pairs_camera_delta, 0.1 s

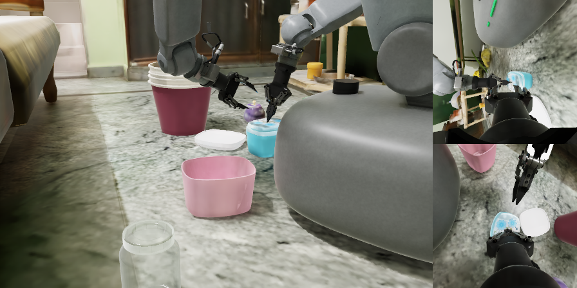R 170 -77 1304, -28 94 20, -75 -34 56, 0. L 109 -137 1222, 72 30 62, -40 92 1, 55. Camera 448, 0 -95 -32

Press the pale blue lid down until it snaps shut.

R: position x=+8 y=+2 z=-2 rotation rx=+0.1 ry=+0.5 rz=-1.0 | L: position x=-5 y=+6 z=+3 rotation rx=-2.0 ry=-2.4 rz=+1.3 grip=+1
